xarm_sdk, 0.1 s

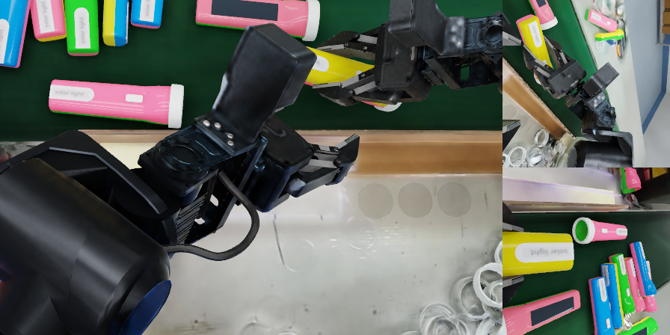R 449 -51 99, 13 71 -69, 98 -18 1, 43. L 336 20 264, 45 -72 -53, -71 -65 28, 73. Camera 157 205 868, 21 -19 -96, -5 -98 19
right.set_servo_cartesian([449.3, -50.8, 99.4, 179.1, -46.1, 80.5])
right.set_gripper_position(340)
left.set_servo_cartesian([336.0, 20.0, 264.5, 151.9, -53.2, -24.6])
left.set_gripper_position(585)

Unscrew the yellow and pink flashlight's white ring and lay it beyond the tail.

right.set_servo_cartesian([439.5, -48.2, 129.0, 180.4, -55.1, 76.0])
right.set_gripper_position(0)
left.set_servo_cartesian([335.9, 20.1, 264.6, 152.0, -53.2, -24.7])
left.set_gripper_position(581)
